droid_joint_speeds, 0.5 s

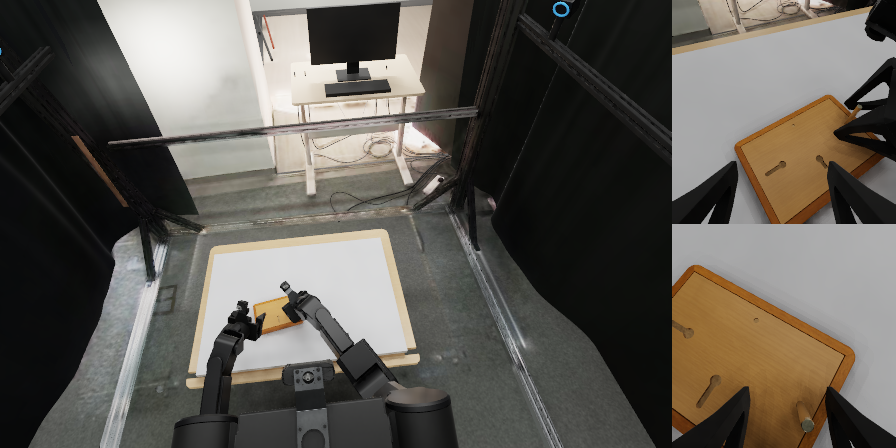R joints -26 -7 31 -70 -10 9 55, 507 86 48, 49 43 -76, 65 -76 0, 50. L joints 2 -17 -2 104 23 -16 -45, 452 202 122, 81 -34 -49, -39 -92 0, 58. Camera -113 -51 1202, 65 -4 -76, -11 -99 -3

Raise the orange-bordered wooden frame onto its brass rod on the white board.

[0.00, 0.00, 0.01, 0.00, 0.00, -0.01, 0.00, 0.50, 0.00, 0.00, 0.00, 0.00, 0.00, 0.00, 0.00, 0.41]
